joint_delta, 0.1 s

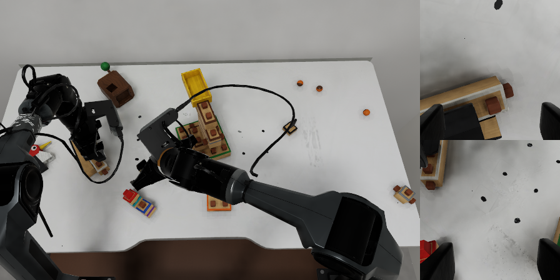R joints 62 114 -91 -20 34 33, 288 132 181, 47 44 -76, 66 -75 -3, 54. L joints 4 112 -84 -7 73 72, 355 299 101, -14 -11 -98, -91 -39 17, 66. Camera -1 4 850, 44 0 -90, -2 -100 -1

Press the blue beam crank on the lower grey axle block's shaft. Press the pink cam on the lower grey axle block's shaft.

R534483563508468488505 L511527440543506563499
